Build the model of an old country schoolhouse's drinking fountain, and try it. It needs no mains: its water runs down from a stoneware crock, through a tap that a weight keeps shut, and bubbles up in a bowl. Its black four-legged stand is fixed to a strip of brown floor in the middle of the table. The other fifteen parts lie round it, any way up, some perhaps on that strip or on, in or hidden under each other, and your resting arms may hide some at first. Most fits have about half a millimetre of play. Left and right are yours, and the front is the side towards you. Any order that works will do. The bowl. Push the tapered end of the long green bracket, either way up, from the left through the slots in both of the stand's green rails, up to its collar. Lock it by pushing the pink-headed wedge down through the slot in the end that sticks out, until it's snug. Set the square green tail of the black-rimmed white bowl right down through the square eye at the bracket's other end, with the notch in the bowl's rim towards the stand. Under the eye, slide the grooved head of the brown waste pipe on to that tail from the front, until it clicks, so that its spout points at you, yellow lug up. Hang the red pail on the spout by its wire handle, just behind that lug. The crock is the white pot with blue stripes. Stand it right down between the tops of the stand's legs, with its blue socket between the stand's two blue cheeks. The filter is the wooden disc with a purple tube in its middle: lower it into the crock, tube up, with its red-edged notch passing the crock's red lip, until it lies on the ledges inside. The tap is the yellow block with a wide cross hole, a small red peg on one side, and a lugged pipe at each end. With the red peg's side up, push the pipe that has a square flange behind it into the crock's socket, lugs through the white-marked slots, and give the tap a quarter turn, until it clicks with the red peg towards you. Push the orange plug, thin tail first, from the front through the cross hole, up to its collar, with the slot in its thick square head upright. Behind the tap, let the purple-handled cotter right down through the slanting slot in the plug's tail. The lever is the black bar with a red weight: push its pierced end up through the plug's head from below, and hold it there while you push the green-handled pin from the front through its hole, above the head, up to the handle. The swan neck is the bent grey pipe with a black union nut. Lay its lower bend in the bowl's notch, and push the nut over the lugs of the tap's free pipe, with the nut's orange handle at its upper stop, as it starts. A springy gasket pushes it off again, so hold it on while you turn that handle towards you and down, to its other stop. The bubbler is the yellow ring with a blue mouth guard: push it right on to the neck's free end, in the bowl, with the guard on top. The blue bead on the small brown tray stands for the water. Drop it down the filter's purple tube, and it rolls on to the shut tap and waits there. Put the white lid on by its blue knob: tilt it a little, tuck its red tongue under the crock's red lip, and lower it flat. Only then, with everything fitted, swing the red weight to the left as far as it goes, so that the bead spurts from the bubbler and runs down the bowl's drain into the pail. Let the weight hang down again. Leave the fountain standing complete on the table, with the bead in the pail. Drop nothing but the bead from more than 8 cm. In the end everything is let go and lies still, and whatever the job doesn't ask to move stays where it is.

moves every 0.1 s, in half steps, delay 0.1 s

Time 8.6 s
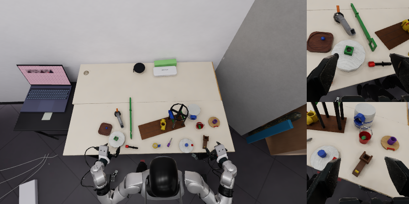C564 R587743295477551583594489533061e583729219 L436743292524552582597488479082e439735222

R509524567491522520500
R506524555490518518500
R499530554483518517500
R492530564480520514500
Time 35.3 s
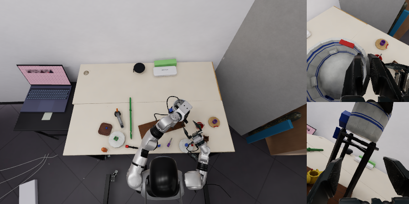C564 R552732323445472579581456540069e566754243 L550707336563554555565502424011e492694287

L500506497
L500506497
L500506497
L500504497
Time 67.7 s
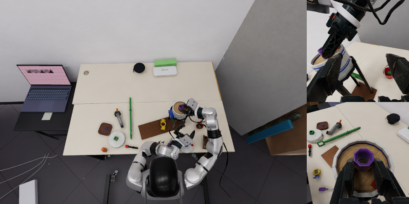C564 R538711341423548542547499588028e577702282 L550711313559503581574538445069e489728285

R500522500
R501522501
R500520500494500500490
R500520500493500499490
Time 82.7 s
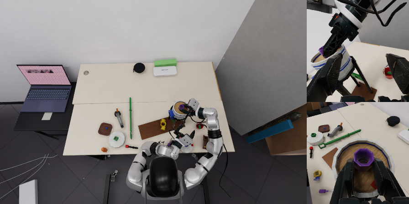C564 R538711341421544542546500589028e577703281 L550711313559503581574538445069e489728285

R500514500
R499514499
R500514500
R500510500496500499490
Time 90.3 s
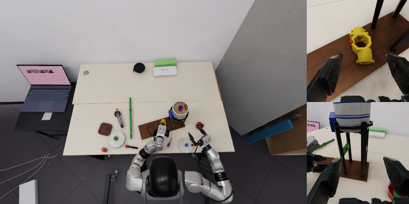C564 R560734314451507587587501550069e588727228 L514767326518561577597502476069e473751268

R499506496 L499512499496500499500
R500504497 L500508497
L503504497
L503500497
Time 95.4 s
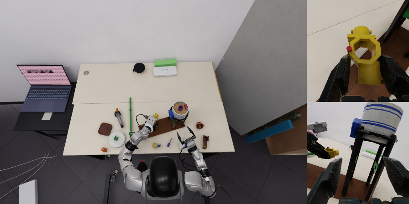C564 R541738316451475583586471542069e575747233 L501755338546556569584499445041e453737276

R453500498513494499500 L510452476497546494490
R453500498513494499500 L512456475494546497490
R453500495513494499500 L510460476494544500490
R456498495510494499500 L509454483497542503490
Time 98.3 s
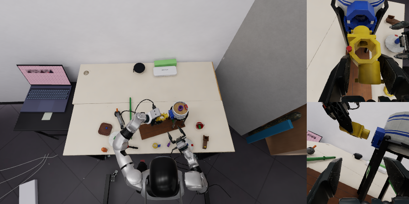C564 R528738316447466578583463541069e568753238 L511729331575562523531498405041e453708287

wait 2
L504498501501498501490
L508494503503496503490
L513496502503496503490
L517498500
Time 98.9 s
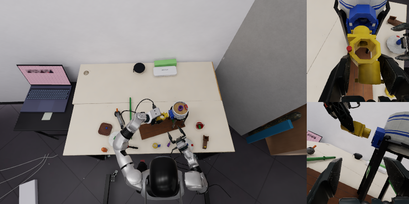C564 R528738316447466578583464541069e568753238 L511728332574562526533500406041e454708287

L516500499
L510502499
L503504500
L501504499
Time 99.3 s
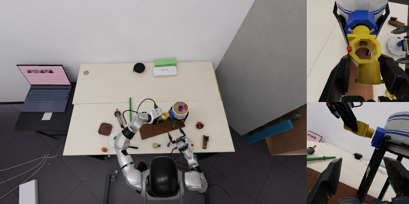C564 R528738316447466578583464541069e568753238 L513727332574562526532501405041e455708288

L501504499
L503504497
L501504499
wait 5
L500500500500498500490
L501500499
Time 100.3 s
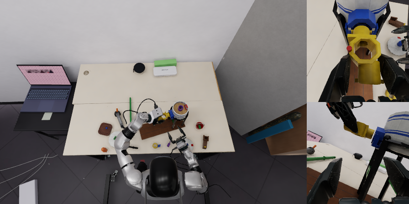C564 R528738316447466578583464541069e568753238 L513728332574562526533501406041e455708288

L503498500
L509496497
L507498499
L506496500
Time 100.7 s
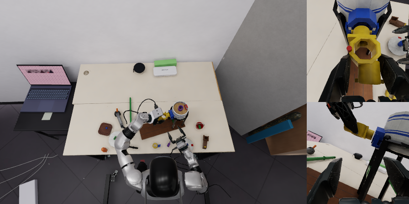C564 R528738316447466578583464541069e568753238 L514728332573563526533500406041e455708288

L501496501
L503498503
L504496501
L504496501
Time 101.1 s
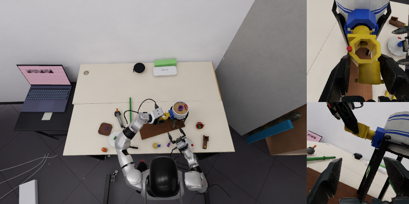C564 R528738316447466578583464541069e568753238 L514728332574563526533500406041e456708288

L504496501
L504496501
L506496503
L506496503
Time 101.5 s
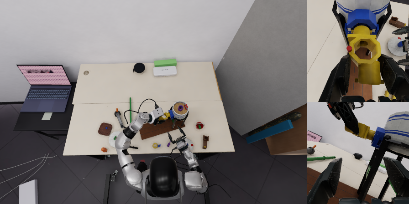C564 R528738316447466578583464541069e568753238 L514728332573563526534500406041e456708288

L507496501
L507496501
L507496501
L507496501
L506496500
L504496501
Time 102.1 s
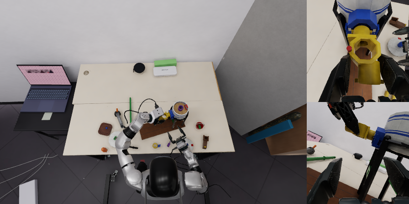C564 R528738316447466578583464541069e568753238 L515728332573563526534500406041e456708288

L504496499
L503496500
L504496499
L503498500
L503498500
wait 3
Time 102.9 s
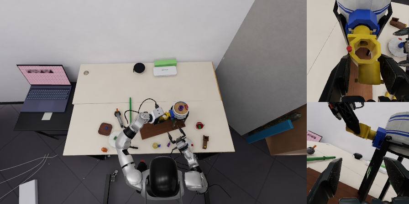C564 R528738316447466578583464541069e568753238 L515728332573562527534500406041e456708288

hold
L496500499
L490502496
L492502497
L490504498
L489504500
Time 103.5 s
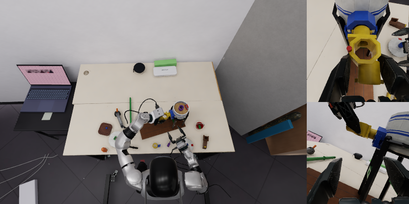C564 R528738316447466578583463541069e568753238 L515727332574561527532502405041e456708288

L489504500
L489504500
L490504501
L492504500
L493506501
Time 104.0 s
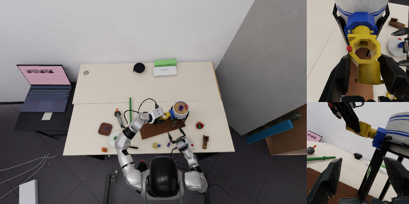C564 R528738316447466578583463541069e568753238 L515727332574561527533502405041e456708288

L494506500
L497504500
L497504500
hold
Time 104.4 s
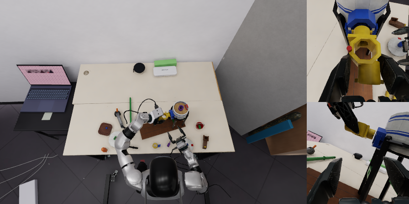C564 R528738316447466578583463541069e568753238 L514728332574562526533501406041e455708288

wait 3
L500498500500498500490
L501498501500496503490
L503496500
L507498501
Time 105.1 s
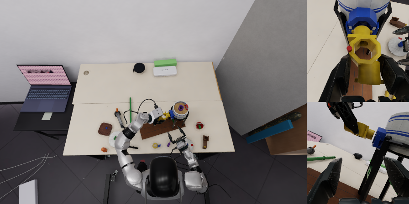C564 R528738316447466578583463541069e568753238 L514728332573563528535501406041e456708288

L507498501
L507498501
L503498503
L504498504
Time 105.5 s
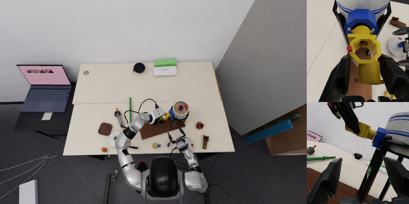C564 R528738316447466578583463541069e568753238 L515728332573563527535500406041e456708288

L506498503
L504498501
L504498501
L504498504
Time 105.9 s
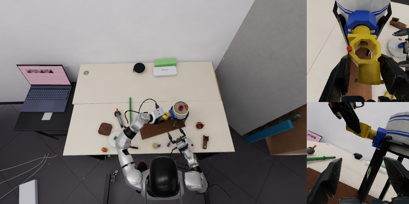C564 R528738316447466578583463541069e568753238 L515728332573563527535500406041e457708289

L506498503
L506500503
L504502501
hold
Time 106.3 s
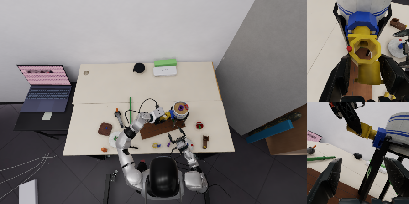C564 R528738316447466578583463541069e568753238 L516728332573563528535500406041e457708289

hold
hold
hold
hold
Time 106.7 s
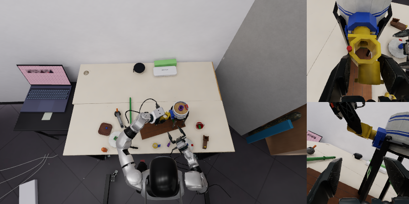C564 R528738316447466578583463541069e568753238 L516728332573563528535501406041e457708289

hold
hold
L506500503
L511500503
L511500503
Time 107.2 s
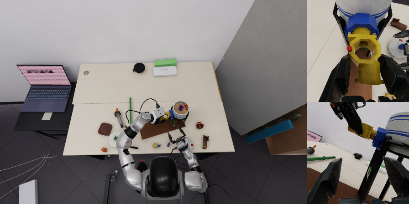C564 R528738316447466578583463541069e568753238 L517728332573563528535501406041e458708289

L513500504
L514500503
L514502503
L507502501
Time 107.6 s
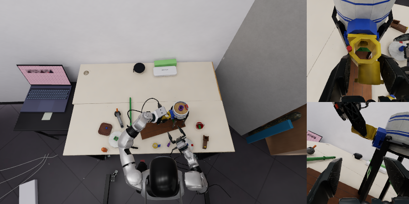C564 R528738316447466578583463541069e568753238 L519728333573563528535501406041e460707290

hold
hold
hold
L503500500507502501490
L501500501516500504490
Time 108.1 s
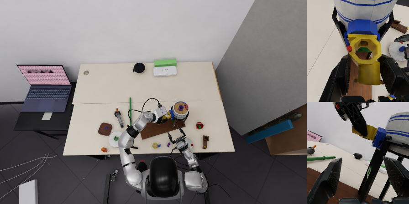C564 R528738316447466578583463541069e568753238 L519728334572563529536502407040e460708290

L501500501527502507490
L501500501532502510490
L501498501537502512490
L501498501539502512490
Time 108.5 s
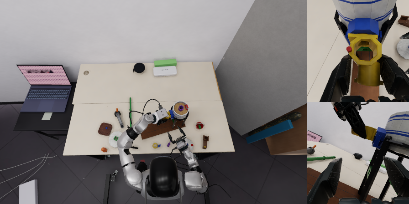C564 R528738316447466578583463541069e568753238 L519728334568562539535519408039e458709289

L501500501539502512490
L501500501539502512490
L501500501539502512490
L500498500539504512490
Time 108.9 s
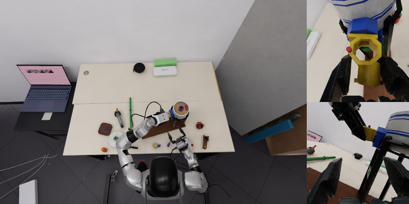C564 R528738316447466578583463541069e568753238 L518728335564556553534542416039e456712288

L500500500538504513490
L501500499538504513490
L501500499538502513490
L501500499538502513490
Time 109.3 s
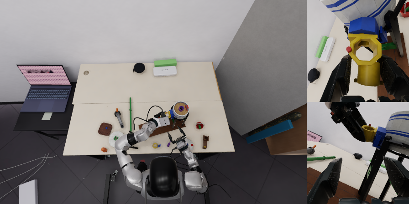C564 R528738316447466578583463541069e568753238 L518728336560546565530562428039e454714287

L501500499537504512490
L501502499537504512490
L501500499537504512490
L501502499538502513490
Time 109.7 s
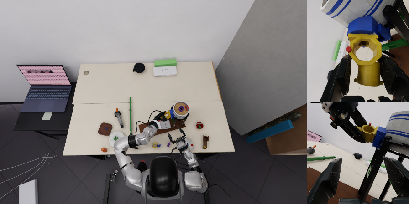C564 R528738316447466578583463541069e568753238 L518727337558535574525579444039e453716286

L501502499538502513490
L501502499538504513490
L501502499537504515490
L501502499537504515490
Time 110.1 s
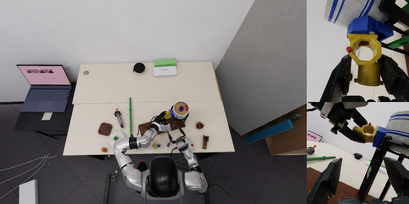C564 R528738316447466578583463541069e568753238 L518727338556521580519591463039e452717286

L500502497537502515490
L501502496537502515490
L501502496537502515490
L501504496537502515490e501520496
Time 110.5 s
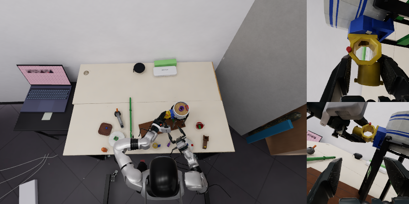C564 R528738316447466578583463541069e568753238 L518726338555506583511598485039e452718286

L500504497532502513490e500520494
L501504499531502512490
L501506499520502509490
L501506496513502507490
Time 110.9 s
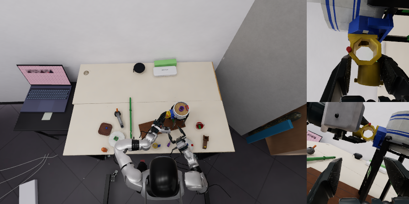C564 R528738316447466578583463541069e568753238 L517725339555493583506600504039e453720285

L501508496500502503490
L501510496493502501490
L501510496492502500490
L501510496493502501490
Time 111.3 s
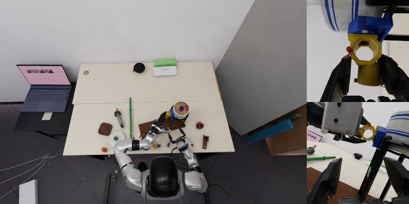C564 R528738316447466578583463541069e568753238 L517725339555493583505600505039e453720285

L501508496494502500490
L501508496
L501510496
L501508496
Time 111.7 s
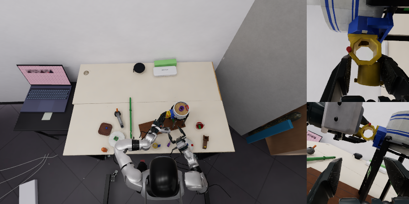C564 R528738316447466578583463541069e568753238 L517725339555493583505600504039e453720285

L501508496
L501508496
L501504499
L500504500
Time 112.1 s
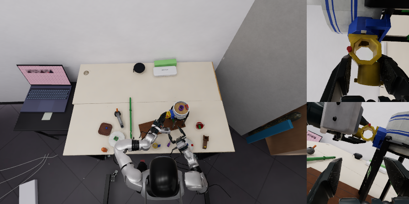C564 R528738316447466578583463541069e568753238 L518725338555494583506600503039e453720285

L500504500
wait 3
L500502500500500500514
L500500500
L499494501503498500520
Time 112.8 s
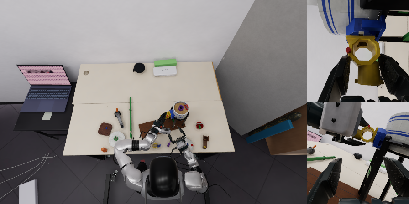C564 R528738316447466578583463541069e568753238 L518728338557498582504600499054e453721285

L497486503506498497511
L494482506509496497506
L493482504509496497500
L487488496
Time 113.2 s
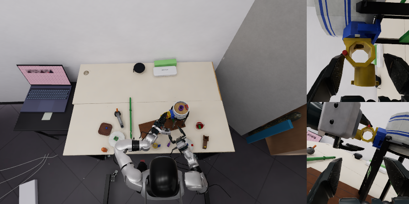C564 R528738316447466578583463541069e568753238 L518728338556497583505600500062e452721285

L485490484
L479494470
L475498463
L478502463
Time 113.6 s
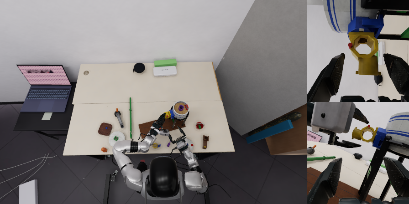C564 R528738316447466578583463541069e568753238 L515727334555496583505600502062e450721283

L482500467
L475504483497496494479
L463506497494492489479
L443512508489484480488
